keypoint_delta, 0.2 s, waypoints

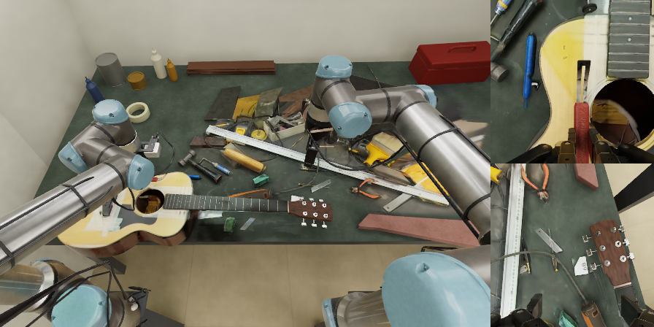R 186 707 510, -3 100 -8, -31 -9 -95, 88. L -363 801 493, -3 100 -3, -1 -3 -100, 17. Camera 954, -2 83 56, 100 2 0

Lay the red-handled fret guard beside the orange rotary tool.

R500500500500500500500500500 L501500499500501518499499485
